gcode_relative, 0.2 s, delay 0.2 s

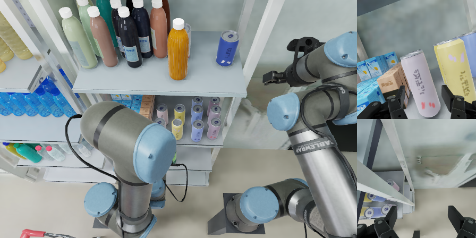R 373 -341 426, 49 1 -87, -2 -100 -2, 88. L 318 100 78, 100 0 0, 0 -95 -30, 67. Camera -139 4 983, 53 1 -85, 3 -100 1

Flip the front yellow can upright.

T2 G91 G1 X-3.5 Y-11.2 Z-0.4 A22.4 B-0.2 C-0.1 S67.8
